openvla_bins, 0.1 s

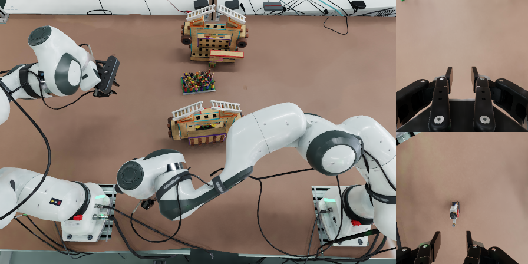R -148 229 901, 3 35 94, 47 -83 29, 40. L -331 -173 943, 22 22 95, -26 95 -16, 31. Camera 1044, -1 -33 -95

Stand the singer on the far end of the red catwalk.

128 129 130 128 128 128 116 128 128 128 128 128 128 90
